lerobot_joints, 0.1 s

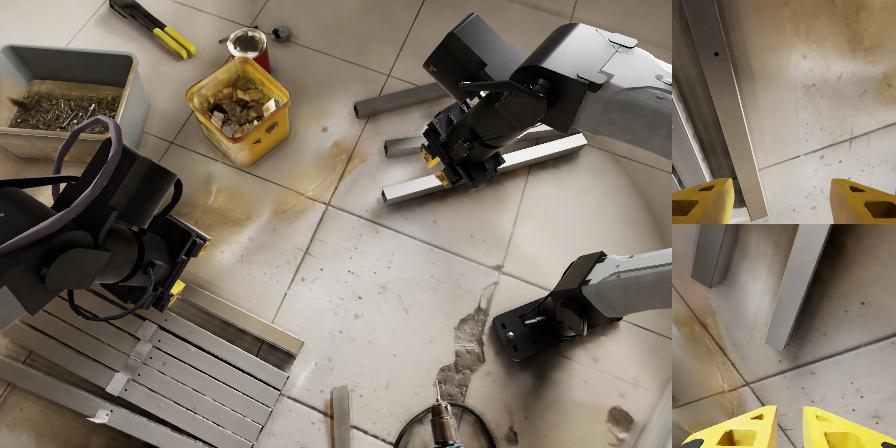R joints 27 77 63 -62 0 102, 243 -276 144, 23 11 -97, -94 -25 -25, 10. L joints -53 99 82 -56 4 -90, 226 89 135, 14 -26 -95, 58 -76 29, 43. Camera 0 -12 683, 36 -17 -92, -36 -93 3
{"right_j1.pos": 26.9, "right_j2.pos": 76.5, "right_j3.pos": 63.3, "right_j4.pos": -62.3, "right_j5.pos": 0.5, "right_j6.pos": 101.8, "right_grip.pos": 11, "left_j1.pos": -52.7, "left_j2.pos": 98.8, "left_j3.pos": 82.2, "left_j4.pos": -56.4, "left_j5.pos": 3.7, "left_j6.pos": -89.7, "left_grip.pos": 46}

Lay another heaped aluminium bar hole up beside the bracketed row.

{"right_j1.pos": 21.5, "right_j2.pos": 85.3, "right_j3.pos": 66.9, "right_j4.pos": -65.5, "right_j5.pos": 4.9, "right_j6.pos": 105.6, "right_grip.pos": 30, "left_j1.pos": -52.7, "left_j2.pos": 98.8, "left_j3.pos": 82.3, "left_j4.pos": -56.4, "left_j5.pos": 3.7, "left_j6.pos": -89.7, "left_grip.pos": 47}
